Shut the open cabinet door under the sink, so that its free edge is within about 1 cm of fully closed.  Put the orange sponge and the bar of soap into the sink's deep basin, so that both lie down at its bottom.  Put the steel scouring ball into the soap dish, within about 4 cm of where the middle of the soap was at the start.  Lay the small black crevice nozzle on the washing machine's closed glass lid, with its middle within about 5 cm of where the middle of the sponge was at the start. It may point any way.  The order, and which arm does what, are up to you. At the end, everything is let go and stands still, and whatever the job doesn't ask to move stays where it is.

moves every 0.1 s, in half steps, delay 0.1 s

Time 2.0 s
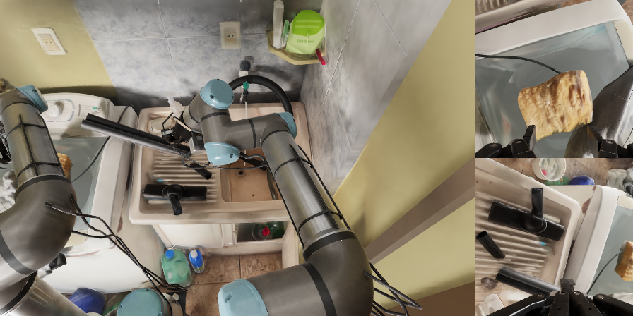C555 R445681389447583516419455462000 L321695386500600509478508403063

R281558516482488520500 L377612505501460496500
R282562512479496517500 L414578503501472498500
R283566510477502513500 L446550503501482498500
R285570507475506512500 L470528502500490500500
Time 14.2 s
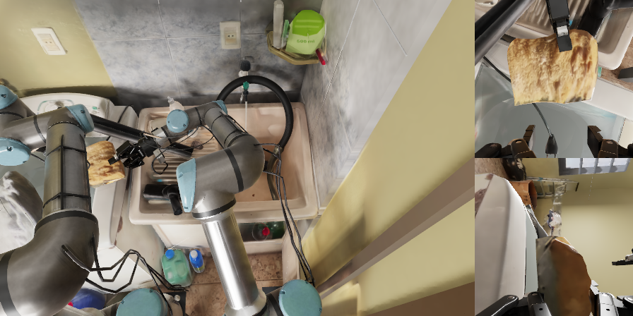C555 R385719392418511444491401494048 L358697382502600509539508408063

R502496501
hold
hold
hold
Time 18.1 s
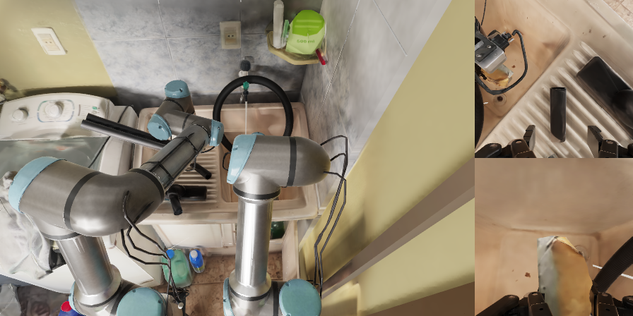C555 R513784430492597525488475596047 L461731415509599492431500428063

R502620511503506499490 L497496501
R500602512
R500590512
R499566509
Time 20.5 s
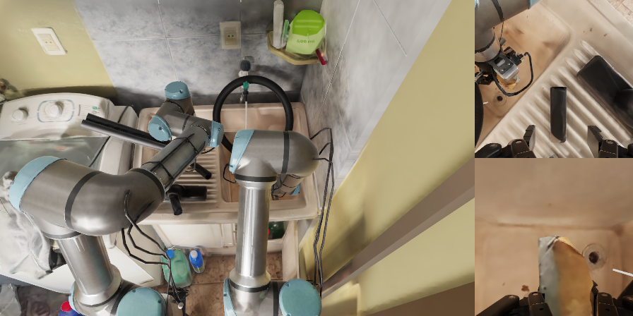C555 R513807432493596526492473596048 L461734415509599492431500428063

R522512455486500500517 L515636488
R520516429475500498500 L512628489
R515516412468500498500 L510614488
R511518400461500498500 L509602489
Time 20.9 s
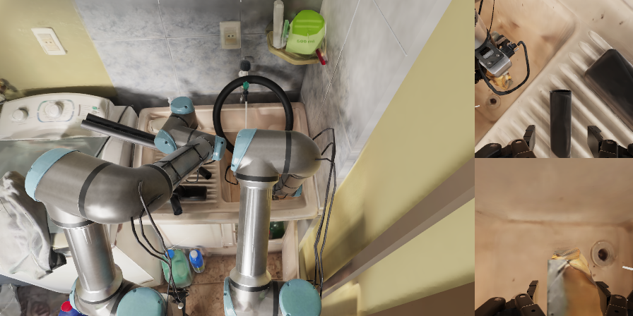C555 R515808427493598521492478597066 L463749414509599492431500428063

R509488410465502499500 L505574492
R507458423471502497500 L504550493
R507414452479504498500 L502528497498500499460
R507380476489504498500 L501514498498500499460
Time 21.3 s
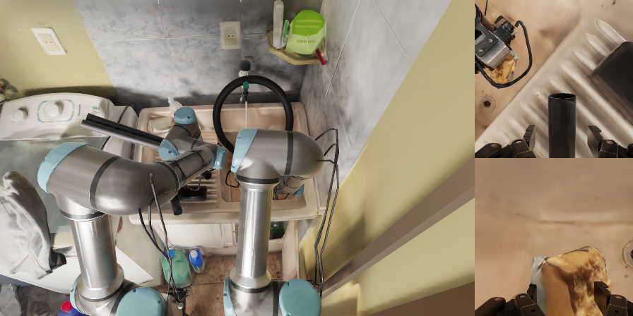C555 R517807417494600507492493599066 L463759413509599492431500428063

R504370493 L501508498498500499460
R503370502501504498500 L501504498
R502404504 L500502500500500500460
R502436504 L500500500500500500464
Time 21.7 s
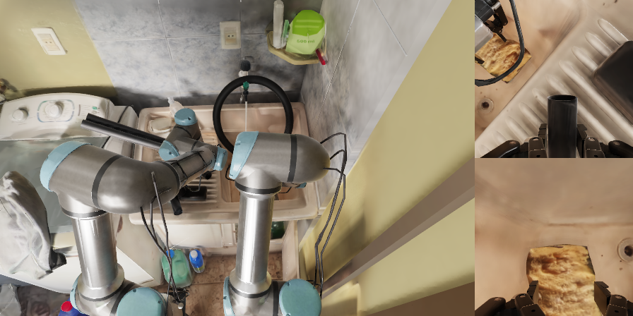C555 R517795415495600504494496600066 L464760413509599491431500428036

R502464501 L500500500500500500467
R500482500 L500500500500500500467
R500492500 L500500500500500500467
R500496500
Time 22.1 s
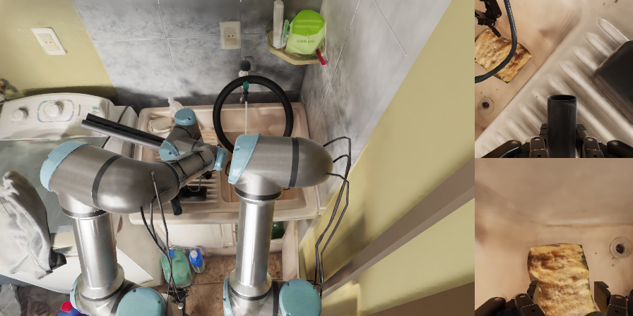C555 R517787415495600505494495600066 L464760413509599491431500428034

hold
hold
hold
hold
R501470496499498497460 L504470493
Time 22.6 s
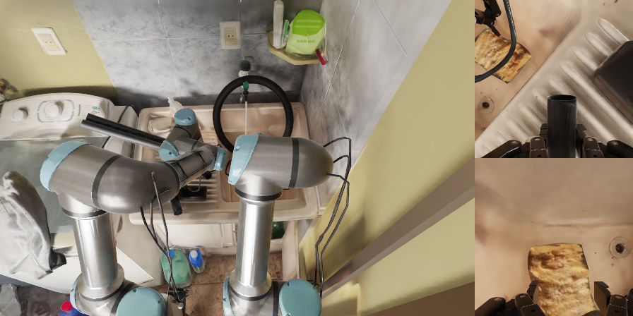C555 R517787415495600505495495600066 L464760413509599491431500428034

R501438491501498496460 L512442486
R501388484501496491460 L490410479
R502346479502494487490 L469386475
R503316473503492485460 L422374473
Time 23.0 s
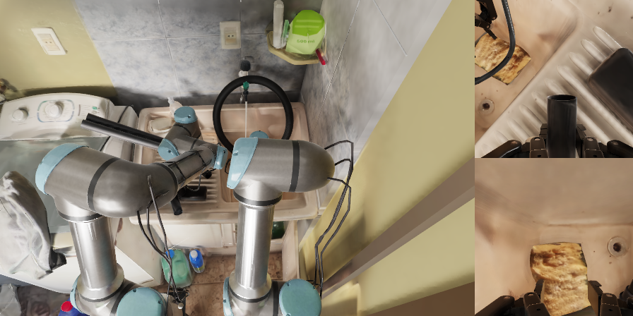C555 R518780414497600505494495600046 L464756411509599491431500428034

R503296471502492482461 L377372472
R504288457503490481474 L345370470
R506286447504490479474 L325372471
R508302415505488474484 L315374469
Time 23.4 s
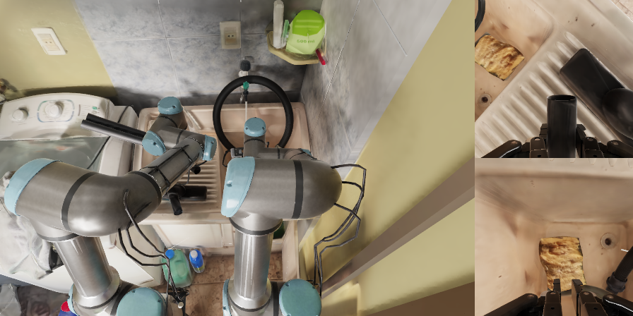C555 R518757411504600506490495599010 L451741408509599491431500428034

R513316386505486470500 L307376469
R517350353504484464500 L301386467
R522380325504482462500 L294394467
R525412306502482461500 L287412467503516502490
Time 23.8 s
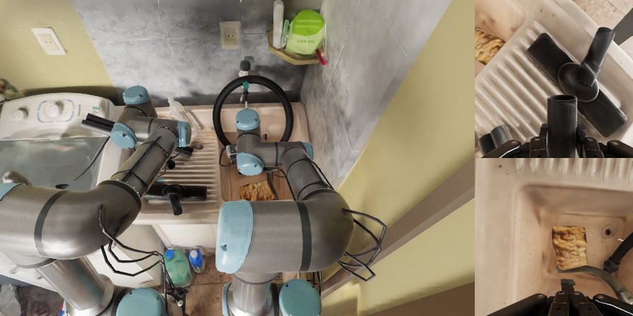C555 R519734399515598508484494599000 L429727404509599491431500428034

R526434292502482461500 L282424467503530502490
R528458286502482461500 L278444466507552504490
R529478282503482459500 L275460467507566504490
R530516287503492456500 L272478468508578505490
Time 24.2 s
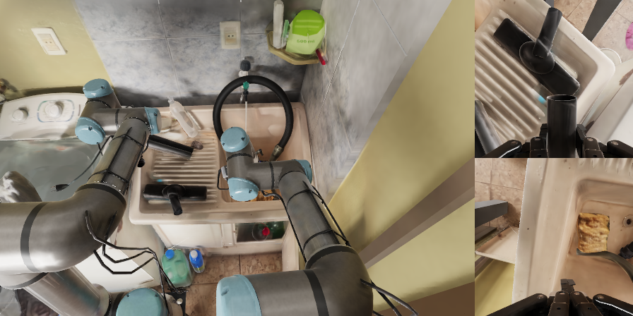C555 R522725374531595511476497597000 L403718401508599491423500436034

R533548294503504452500 L271494469508582505490
R533592316504522447500 L270504471508586505490
R534626336503536445500 L270510471508586505490
R535654360506544444500 L269514473508586505490
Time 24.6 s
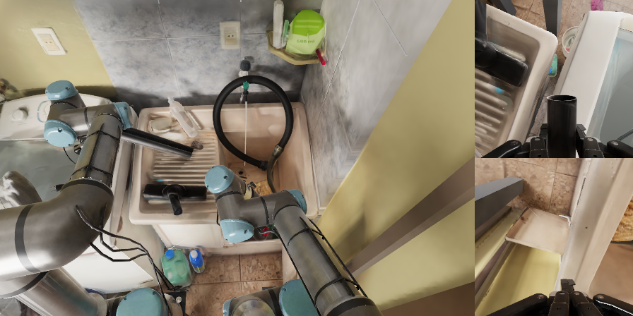C555 R525730350548587511476501597000 L376717397503600493407500464034

R534674379506550444500 L269516473509586508490
R537682397507548445500 L270518471509586508490
R540684414506546447500 L270518471509586508490
R546680430506536451500 L297536474508572505490
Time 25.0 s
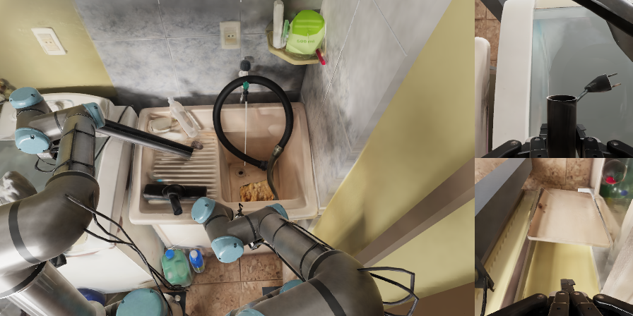C555 R529750335568573501497502600000 L348719394499600496400499500034

R551674445503526456500 L322554479507558504490
R558670459499518458500 L367570484503538502490
R563666470498512460500 L403582491502522501490
R560650477497510465500 L439580494502512501490
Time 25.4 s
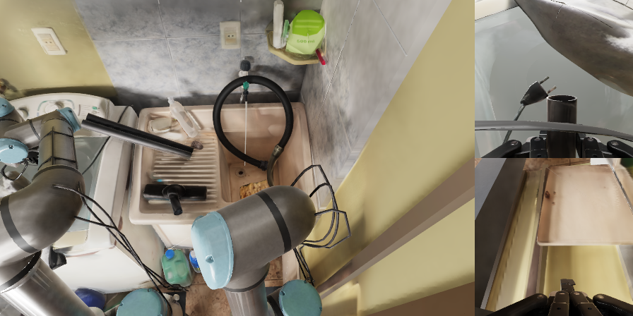C555 R535771328580559492510500600000 L327725391496600500403497525034

R556636484496508469500 L465576499
R540598490498506477500 L481556500
R526564493499504487500 L491538499
R515536495500502493500 L496522499500500500523
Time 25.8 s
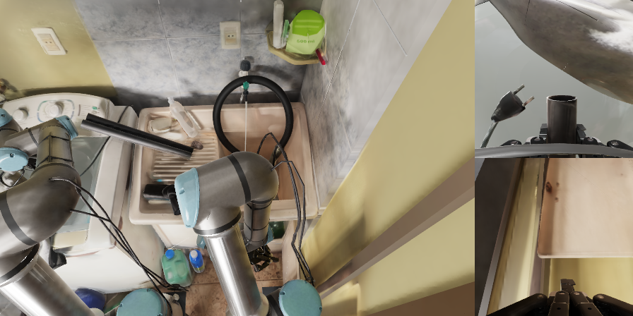C555 R541787326587547488513500599000 L321733391496600500404496529034

R507520497 L498510499500500500523
R503510499 L500506500500500500523
R502506501 L500502500500500500523
L500502500500500500519
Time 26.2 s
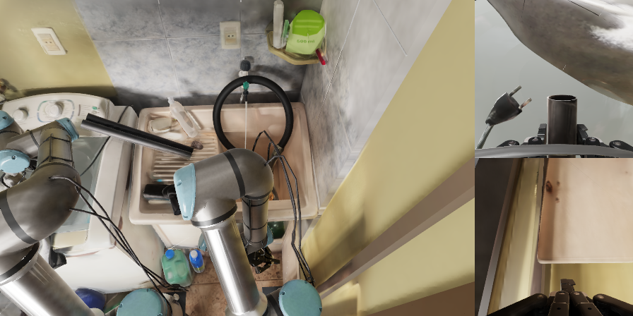C555 R543790325588546488514500599000 L320735391496600500404496529045

hold
hold
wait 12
R531510501499502497500 L504468501
R561520502499504494500 L507436500
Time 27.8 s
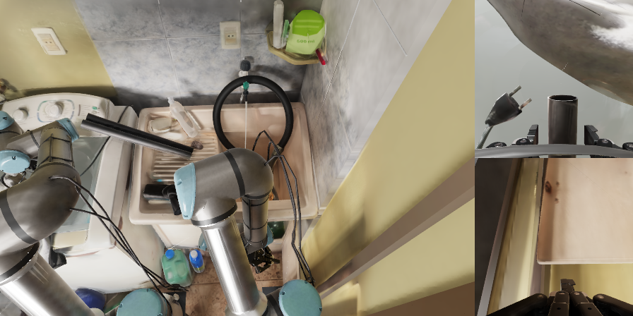C555 R543790326588546488514500599000 L321736391496600500404496529056

R600534504498508489500 L518392505
R631542505497510486500 L528356509
R645548505497510486500 L565352526502500501532
R652548502497512486500 L598356540502500501532
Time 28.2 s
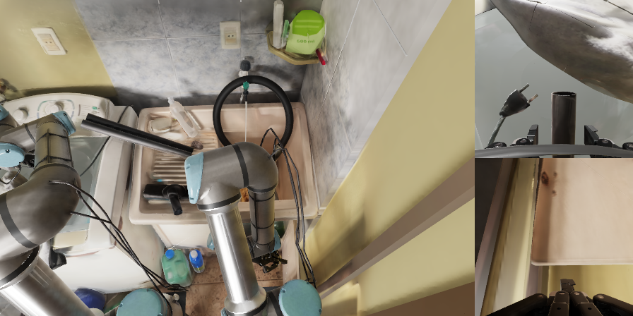C555 R553794326589543485516500599000 L322726391496600500404496529056

R643544498498510489500 L635380560502500501532
R631538493498510492500 L662402573500500500532
R605538490499508494500 L680418583500500500519
R579538490499506497500 L690430586500500500505
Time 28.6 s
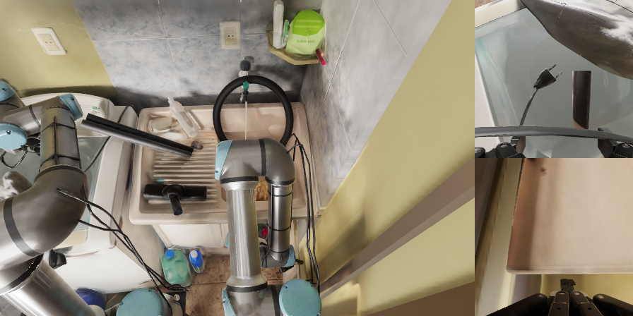C555 R570800327590539481520500598000 L337711397496600500404496529086

R528530490500502500500 L695434590
R487520491501500503500 L697438589
R452512490501496506500 L697442594
R428506489502496508500 L696448598
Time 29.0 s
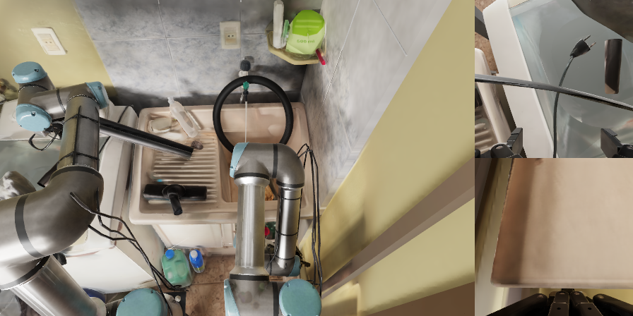C555 R575804326590538480522500598000 L359703408496600500404497529088

R406502486502494511500 L683464604502494501500
R390502482503492514500 L672480610500486500500
R380500490502488516500 L638496600501458496500
R373500500502484518500 L608508588500432493500
